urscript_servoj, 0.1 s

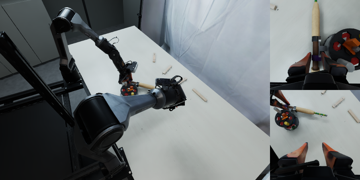R joints 2 86 -55 26 53 -63, 305 -213 150, 24 33 -91, 79 -62 -2, 43. L joints -25 104 -49 -26 19 39, 295 73 39, 26 -30 -92, -77 -64 -1, 28. Camera 14 -423 688, 33 51 -79, 84 -54 1
servoj([0.0428, 1.5070, -0.9591, 0.4477, 0.9208, -1.1073]) # right
rq_move(146) # right
servoj([-0.4430, 1.8153, -0.8548, -0.4504, 0.3310, 0.6873]) # left
rq_move(183) # left

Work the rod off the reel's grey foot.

servoj([0.1000, 1.6321, -1.0095, 0.5116, 0.9072, -1.3043]) # right
rq_move(145) # right
servoj([-0.3985, 1.8833, -0.9661, -0.5915, 0.4490, 1.0389]) # left
rq_move(255) # left
